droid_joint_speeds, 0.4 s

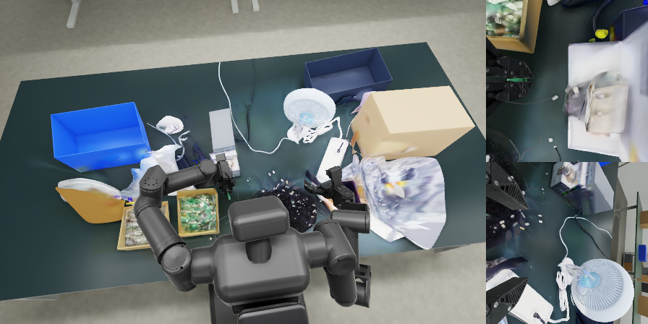R joints 26 -12 -30 -156 -3 72 43, 369 -315 216, 77 25 -59, 30 -95 -2, 108. L joints 102 149 72 -90 156 18 63, 407 91 28, 0 0 -100, 12 -99 0, 8. Camera -107 40 1351, 45 -3 -89, -11 -99 -2

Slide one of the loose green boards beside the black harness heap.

[0.00, 0.00, 0.00, 0.00, 0.00, 0.00, 0.00, 0.00, 0.16, -0.01, 0.11, -0.14, 0.16, -0.70, 0.13, 1.00]
